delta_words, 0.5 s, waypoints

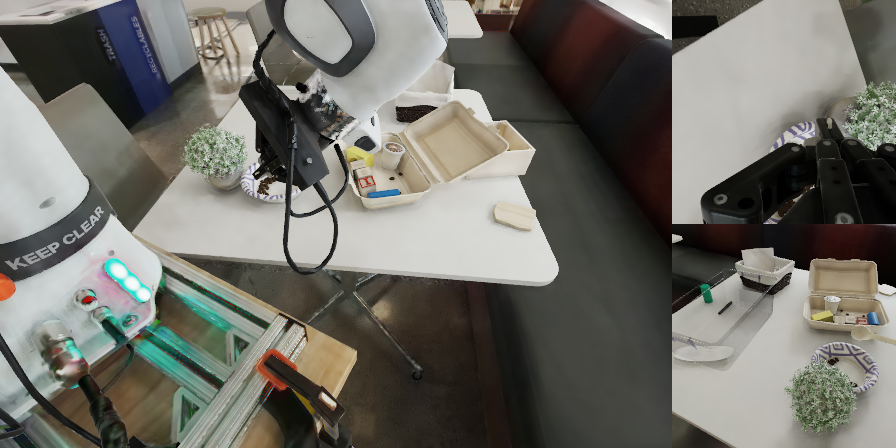R -134 315 454, -67 71 23, -53 -67 53, 2. Camera 433, -2 69 72, 100 3 0

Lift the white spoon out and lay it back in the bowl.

R left 27 down 46 away 17 tipnear 1 cw 1 tipright 1 close 1
